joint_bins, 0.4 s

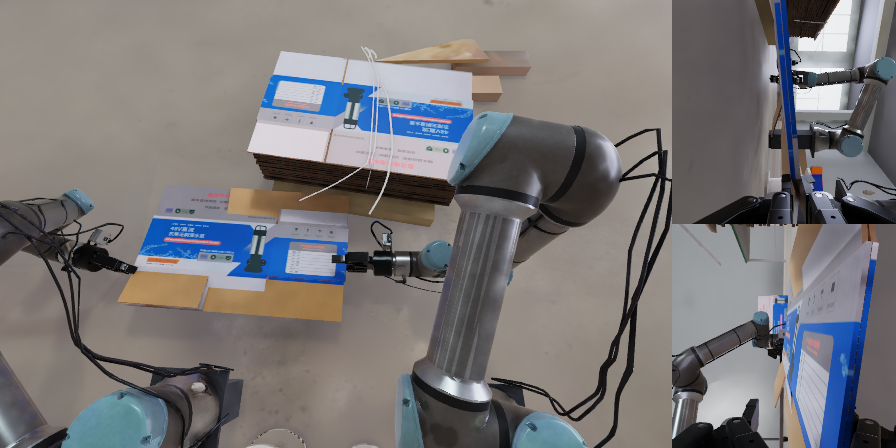R joints 78 -22 120 -103 -13 95, 371 17 94, -1 100 -2, 0 -2 -100, 66. L joints 135 -10 60 -51 -123 -91, 324 610 95, -22 -98 -1, 1 -1 100, 11. Camera 124 -19 999, 38 4 -93, 5 -100 -2

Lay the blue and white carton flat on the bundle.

128 128 128 128 128 128 181 128 128 128 128 128 128 0
